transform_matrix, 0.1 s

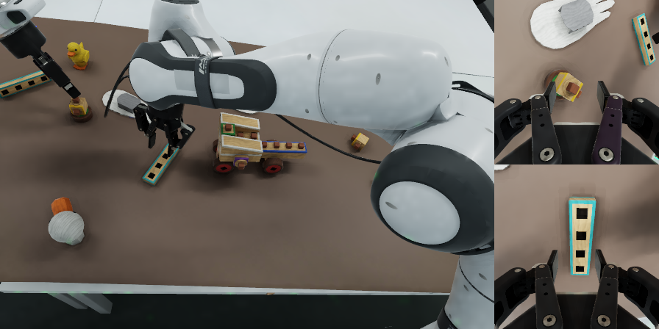R 447 101 59, -22 11 -97, -40 -91 -1, 47. L 572 325 86, -19 -51 -84, -71 -52 47, 54. Camera 8 11 714, 52 -15 -84, -2 -99 16
right matrix: 0.888 -0.404 -0.218 0.447 -0.389 -0.915 0.109 0.101 -0.243 -0.012 -0.970 0.059; gripper: 0.047
left matrix: 0.679 -0.711 -0.186 0.572 -0.685 -0.521 -0.510 0.325 0.266 0.473 -0.840 0.086; gripper: 0.054

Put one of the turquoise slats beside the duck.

right matrix: 0.882 -0.409 -0.236 0.445 -0.396 -0.913 0.102 0.096 -0.257 0.003 -0.966 0.071
left matrix: 0.837 -0.446 -0.316 0.584 -0.538 -0.775 -0.331 0.331 -0.097 0.447 -0.889 0.083
